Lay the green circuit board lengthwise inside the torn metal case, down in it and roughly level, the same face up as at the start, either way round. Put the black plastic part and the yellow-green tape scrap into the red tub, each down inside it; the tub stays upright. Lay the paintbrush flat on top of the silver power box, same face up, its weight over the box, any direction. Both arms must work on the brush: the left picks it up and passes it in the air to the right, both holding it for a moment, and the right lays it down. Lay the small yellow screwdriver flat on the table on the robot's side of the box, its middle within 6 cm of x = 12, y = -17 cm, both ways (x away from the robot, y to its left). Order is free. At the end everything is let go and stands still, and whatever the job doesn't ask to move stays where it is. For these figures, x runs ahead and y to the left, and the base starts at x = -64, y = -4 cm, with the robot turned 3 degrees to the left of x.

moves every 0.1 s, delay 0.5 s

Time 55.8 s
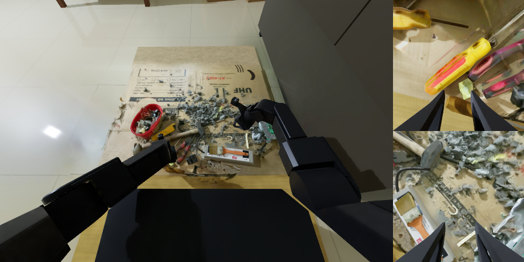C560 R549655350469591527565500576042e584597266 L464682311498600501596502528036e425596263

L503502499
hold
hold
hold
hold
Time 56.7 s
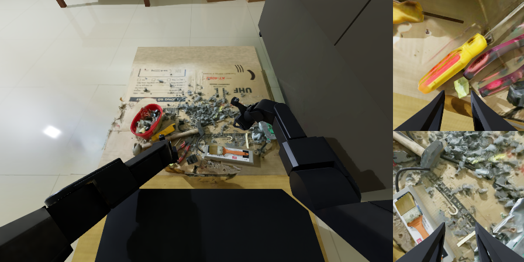C560 R549655350469591527565500576042e584597266 L466682311499600500596501529036e426596262

L500504500500501500500
L500506500
L499506500
L499506500
L499506500
L499506500
L499506500
L500504500
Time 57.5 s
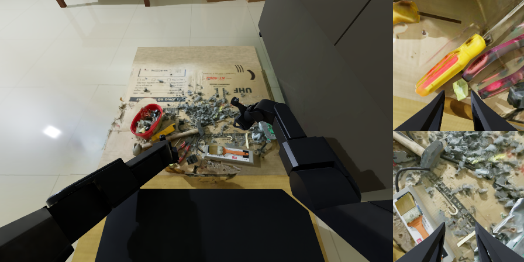C560 R549655350469591527565500576042e584597266 L466684311500600500596500528036e426597263

L500502499
L500501500500500500474
L500501500500500500474
L500501500500500500485
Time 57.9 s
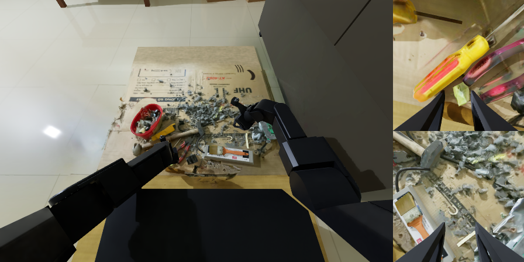C560 R549655350469591527565500576042e584597266 L466686311499600501596501528036e427597263

L500501500500500500491
L500501500500500500491
L501501500500500500491
L498499502
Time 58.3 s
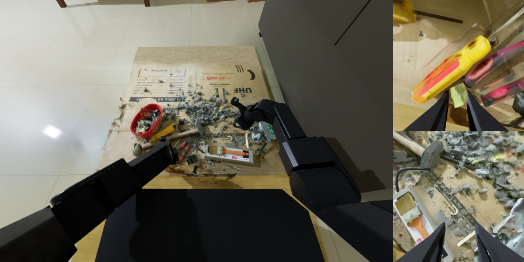C560 R549655350469591527565500576042e584597266 L466686311499600500596501528022e428597263

L495498504
L494491504
L493485503
L497471505
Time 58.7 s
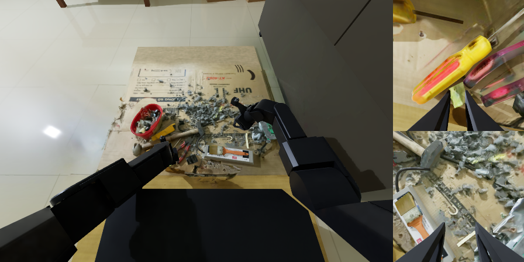C560 R549655350469591527565500576042e584597266 L466686311499600500596501528020e428597263

L492462505502501502490
L497461505503502501490
L506464502503504499490
L506479500502504499490
L500491501502503501490
L493498501
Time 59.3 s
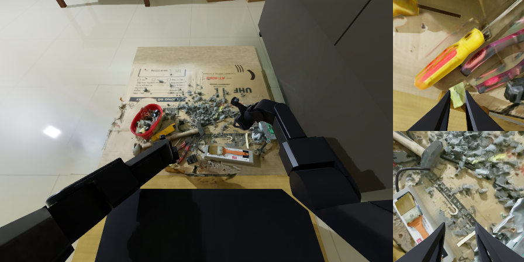C560 R549655350469591527565500576042e584597266 L467680310500600497595501531020e426596263

L493499500
L494499501
L494499501
L495499501
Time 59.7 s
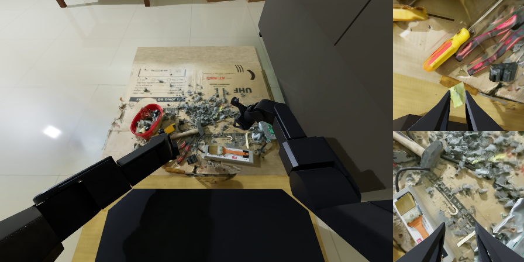C560 R549655350469591527565500576042e584597266 L469669310502600499595498530020e421594263

L496499501
hold
hold
hold
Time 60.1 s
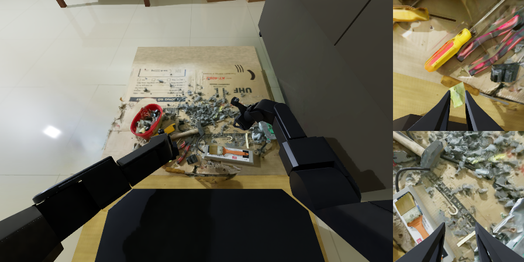C560 R549655350469591527565500576042e584597266 L469669310501600499596499529020e421594263

B499505495
B499509489
B500513484
B500516481
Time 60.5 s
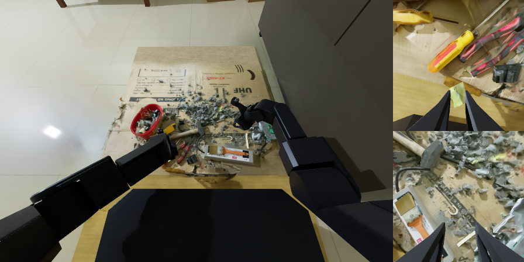C560 R549655350469591527565500576042e584597265 L467669311500600500596500529020e420593264

B501517480
B501518480
B502518480
B503518480
B503517480
B503517480
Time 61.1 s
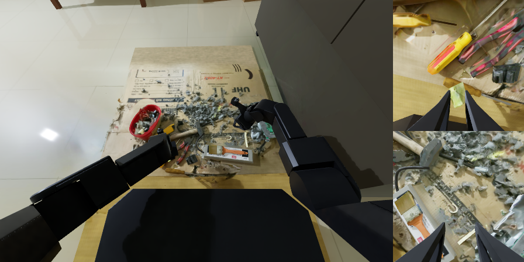C560 R546654350469591527565500576042e582596266 L465668310500600500596500529020e418592263

B503517480
B503517480
B503518480
B503518480
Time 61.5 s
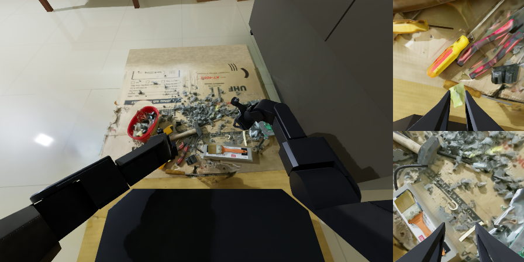C560 R547653350469591527565500576042e583594266 L466667310500600500596500529020e419591263

B503518481
B503518481
B503517481
B503517480
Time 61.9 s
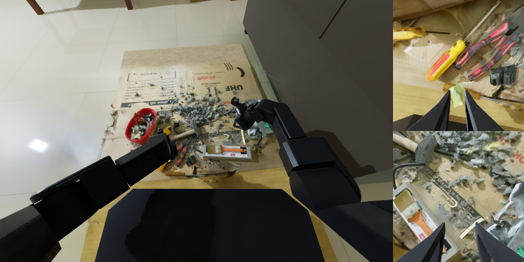C560 R547653350469591527565500576042e583594266 L466667310500600500596500529020e419591263

B503517480
B503517480
B503518480
B503518480
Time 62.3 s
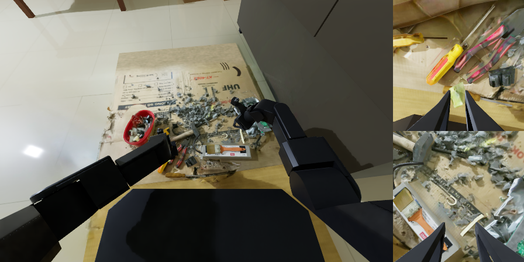C560 R547655352469591527565500576042e583597267 L466669312500600500596500529020e419593265

B502513486
B502509492
B501505496
hold
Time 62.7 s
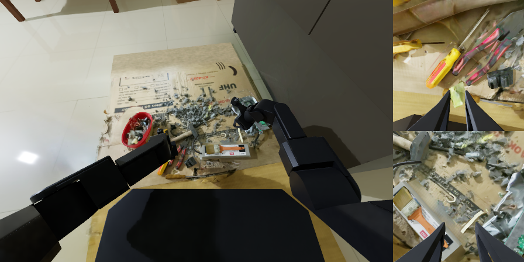C559 R547654350469591527565500576042e582595265 L465668310500600500596500529020e418592263

hold
hold
hold
L489495508501502500490
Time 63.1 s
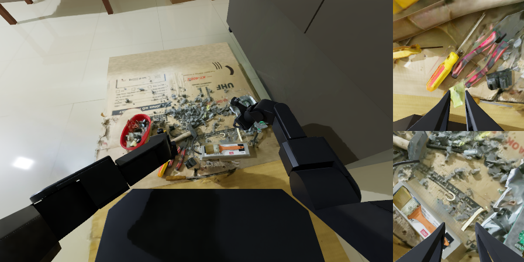C559 R544654350469591527566500576042e580595265 L463667311500600500596500528020e415592264

L478490515503503500490
L467485523505502501490
L467484523505502501490
L471484523505502500490
L472483524505502500490
L470482525505501500490
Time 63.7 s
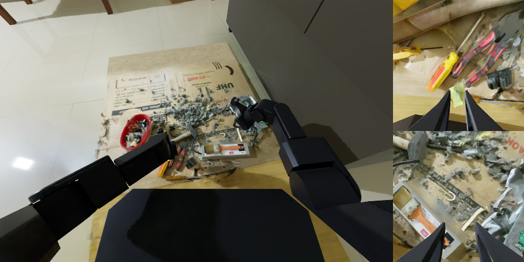C560 R547653350469591527566500575042e582594265 L464666312500600501597499525020e416590265

L469482525505501500490
L480488517
L478491517503500500490
L476493520503502499490
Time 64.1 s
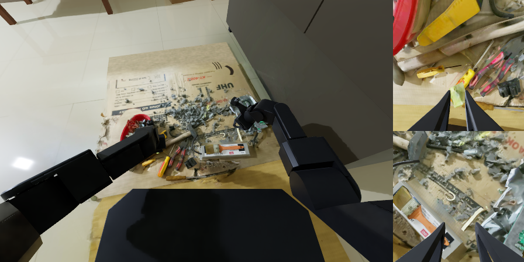C560 R547653350469591527566500575042e582594265 L452661320498600507598500519020e408584266

L464491525504500501490
L457495527505498502490
L461501526505499500490
L462505524504499500490
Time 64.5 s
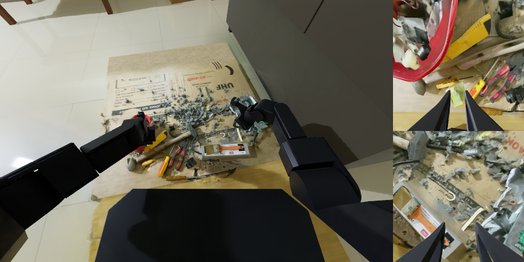C560 R547653350469591527566500575042e582594265 L444655327498599512599500515020e402578267

L460509524503499501490
L460512525503499501490
L468512519503497501490
L481522513501496500490
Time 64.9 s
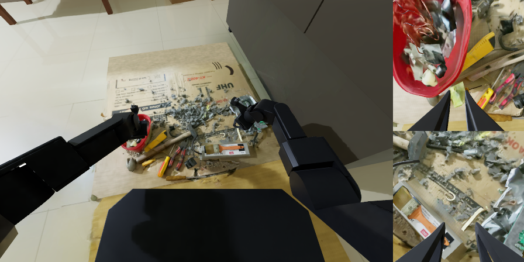C560 R547653350469591527566500575042e582594265 L434653335499598518600499508020e399574268

L492530511
L500530510499497499490
L504526507499497499490
L501522505
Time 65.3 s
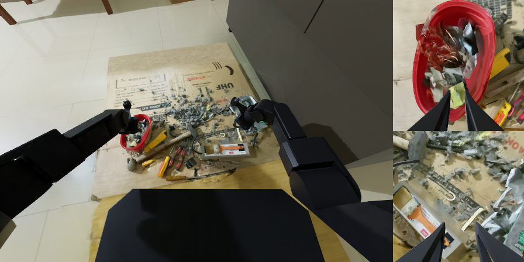C560 R547653350469591527566500575042e582594265 L422656344499597523600501504020e398572271

L500521503
L502518502
L504515501
L505513501
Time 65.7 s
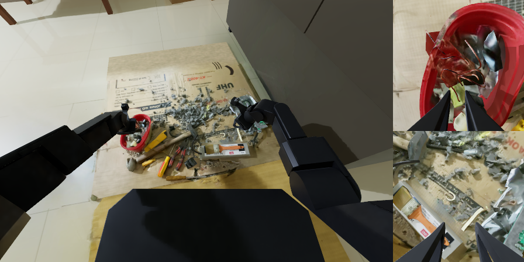C560 R547653350469591527566500575042e582594265 L417665348498597524600501505020e403573275

L505512501
L506512501
L506511501
L506511501
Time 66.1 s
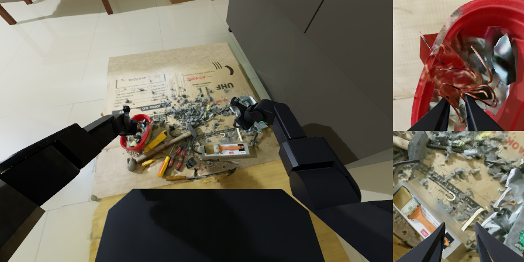C560 R547653350469591527566500575042e582594265 L416671350498597524600500507020e409575279

L505508500
L506506500
L506504500
L507504500
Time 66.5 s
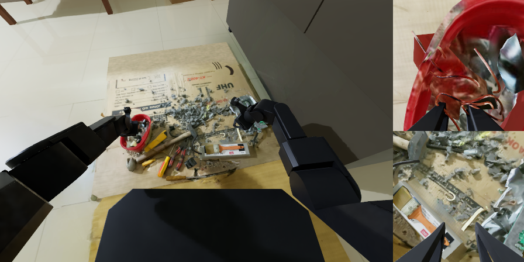C560 R547653350469591527566500575042e582594265 L416674350498597524600500507020e412575281

L508503501
L508503501
L507503501
L503502500
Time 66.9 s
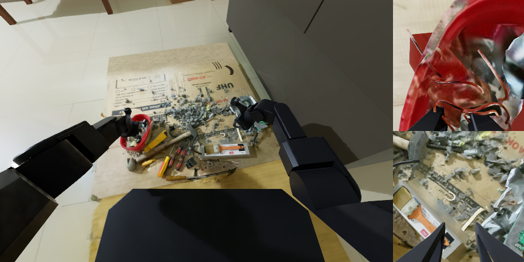C560 R547653350469591527566500575042e582594265 L416676350498597524600500508020e415575283

hold
hold
hold
L499501499500500500514
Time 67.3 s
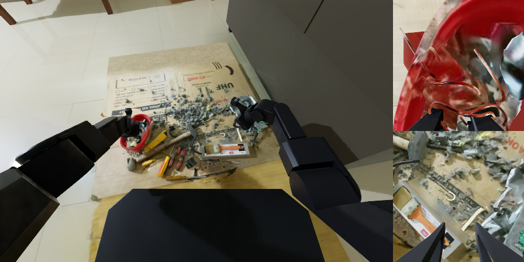C560 R547653350469591527566500575042e582594265 L417676350498597523600500508020e415575283

L499501499500500500512
L499501499500500500510
hold
hold
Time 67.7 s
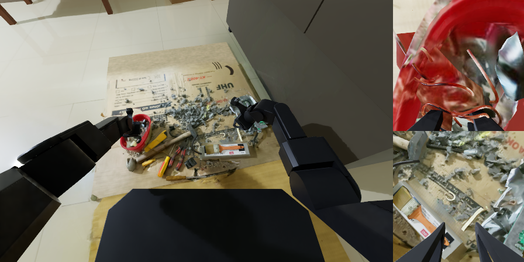C560 R547653350469591527566500575042e582594265 L418676351499597523600500507020e416576283

hold
L497502497
L493504494499499500500
L495492492
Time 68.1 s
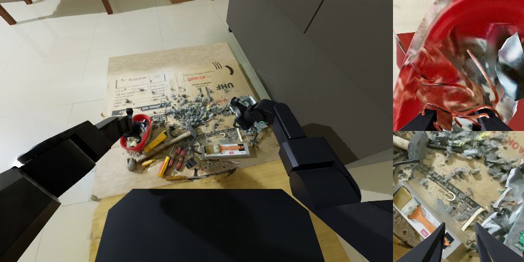C560 R547653350469591527566500575042e582594265 L418676351499597523600500507030e416576283

L495481488
L497465489
L501455492
L514453496503501498500
L522456496503500497500
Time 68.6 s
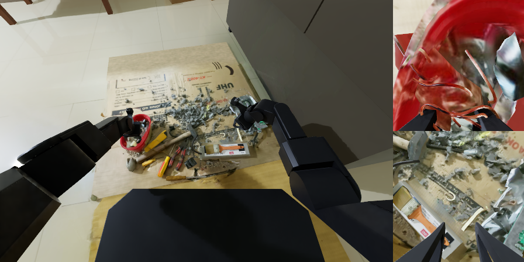C560 R547653350469591527566500575042e582594265 L418676350498597523600500508030e414575282

L534473493502499496510
L537486490501497497510
L536494489499496497506
L538497490499496497507
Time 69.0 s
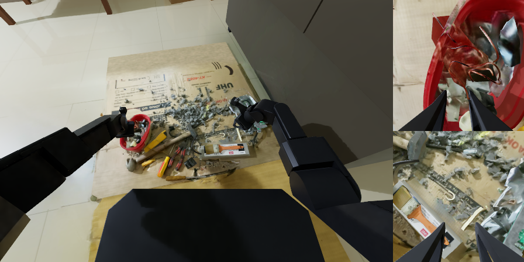C560 R547653350469591527566500575042e582594265 L414665344495598520600503509030e402573273

L545498492499496496507
L550499489499496495505
L533499493499498497500
L531500492499498497507
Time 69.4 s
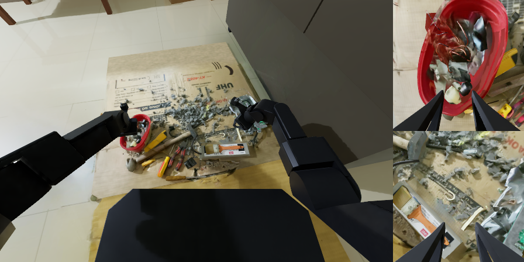C560 R547653350469591527566500575042e582594265 L423656339494598520599503514039e398573269

L531500491499495498507
L544501487498496496500
L549503485497497496507
L545503484498496497507
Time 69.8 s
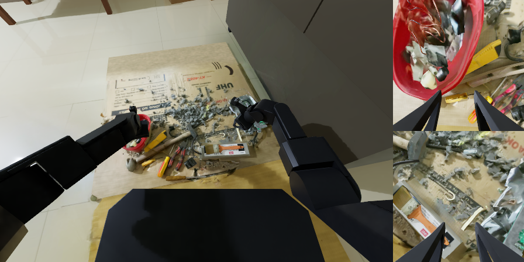C560 R547653350469591527566500575042e582594265 L436656335495598517598501521045e402577269

L542505483497496497505
L543507481497497497508
L542506483497496498507
L542506482497496497500
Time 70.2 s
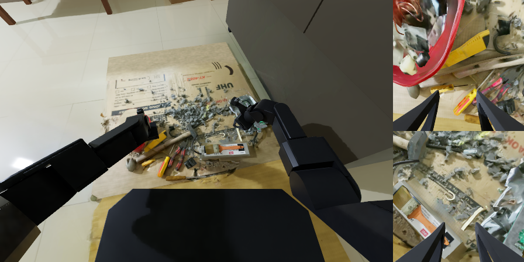C560 R547653350469591527566500575042e582594265 L446656331495599514596500529053e408581269

L542506483497496497507
L541507482497496498507
L540507483497496498505
L536510483497495498508e532517491
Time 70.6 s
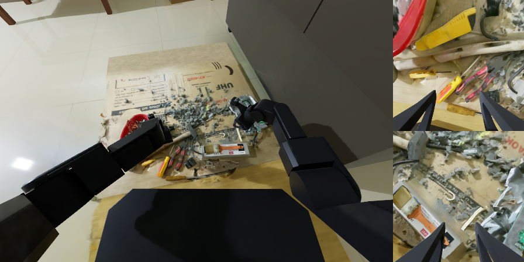C560 R547653350469591527566500575042e582594265 L460657325496599510593500537062e417587270

L528512485497495499507e529517488
L524513485495494497500
L517509492497494498500
L508505498499495499500
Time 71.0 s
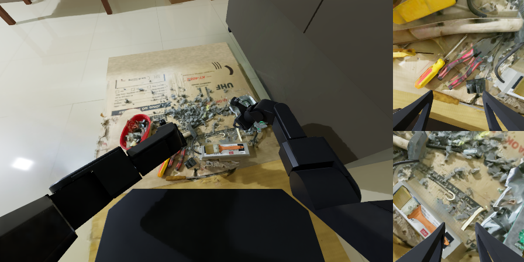C560 R547653350469591527566500575042e582594265 L474659319498600506590499543069e427592269

L505508498498496499500
L503511498498496499500
L503511498498496499500
L504510497498496499500
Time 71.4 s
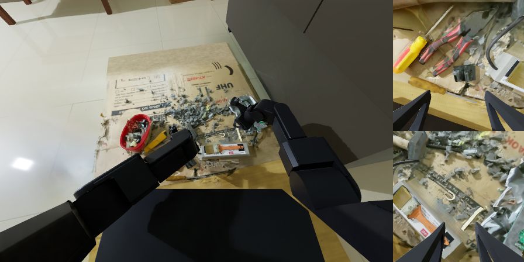C560 R547653350469591527566500575042e582594265 L485662313498600503589500546075e437597267

L503509498498496499500
L503509498498496498500e510507491
L504509497498497498500e510507490
L503508495498497498500
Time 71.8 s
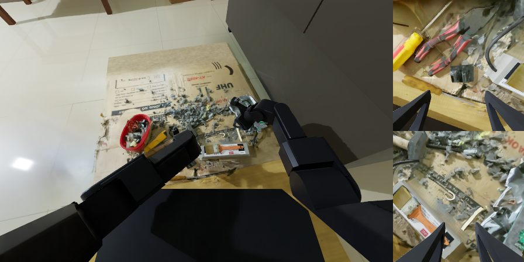C560 R547653350469591527566500575042e582594265 L487665313498600502587501549075e440598266

L503505496498497498500
L501502499499497499500
L502501499
L502501499
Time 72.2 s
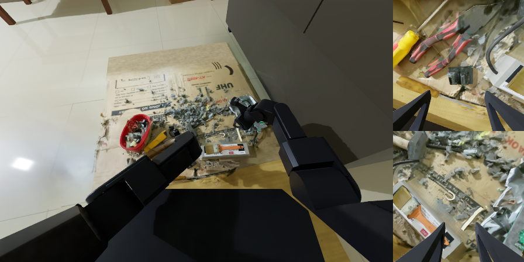C560 R547653350469591527566500575042e582594265 L487668313498600502586501551075e442599264

L502501499
L501501499
hold
hold
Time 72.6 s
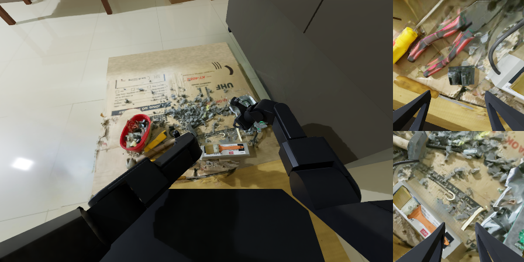C560 R547653350469591527566500575042e582594265 L488669312498600501586501552075e444600263

hold
hold
hold
L502504501495500497500
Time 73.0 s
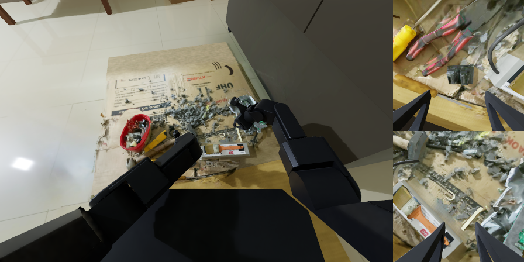C560 R547653350469591527566500575042e582594265 L488669312499600501585500553075e444600262

L503507503491499494500
L501514507491498494496
L500516512492498495500
L500521504494498498500
L498522500
L500518499
L499514499
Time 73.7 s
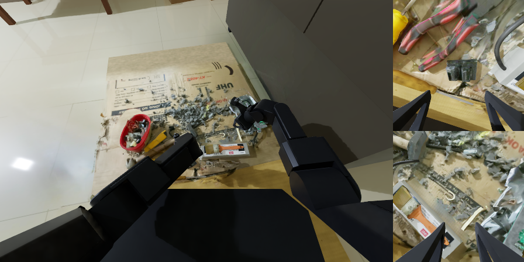C560 R547653350469591527566500575042e582594265 L489672310505599491585500553075e445600263

L500510500
L500508501
L501506502
L501504503
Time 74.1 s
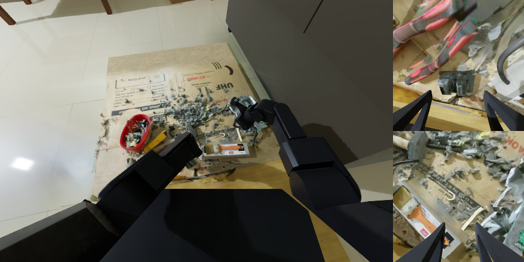C560 R547653350469591527566500575042e582594265 L490680311509599485584501554072e449599267

L500501504500500499460
L500499505501500499460
L498499505501500500473
L498499505501500500478
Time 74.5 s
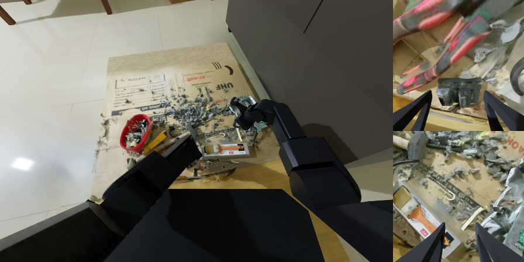C560 R547653350469591527566500575042e582594265 L490684310508598485584502555072e451599266

L498499504501500500478
L498499504501500500478
L495500503
L492502501500500501490
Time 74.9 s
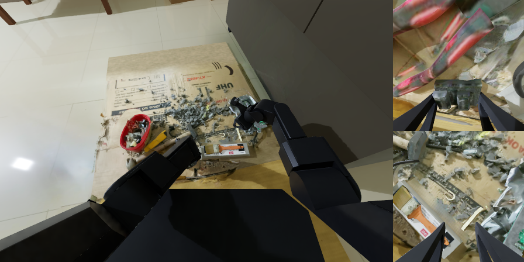C560 R547653350469591527566500575042e582594265 L491685310509598484584501555054e452599267

L493495499
L494488499
L495474503
L494467501502502502490
L501464504503503500490
L508463507504504499490e485493510
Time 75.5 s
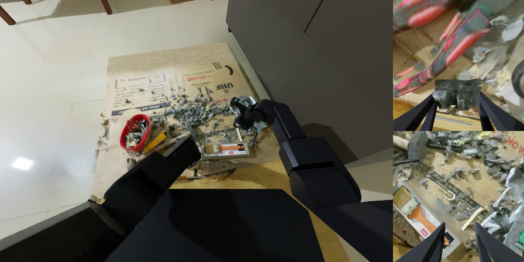C560 R547653350469591527566500575042e582594265 L491685309509598484584501555054e451599266

L506477506503504500490
L501489506503504500490
L496498502
L495501498
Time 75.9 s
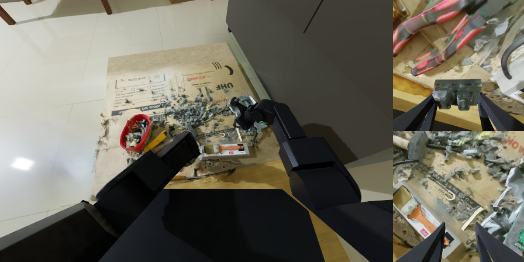C560 R547653350469591527566500575042e582594265 L490674310510598482582502557054e447598267

L495502498
L496502498
L496501499
L498501499
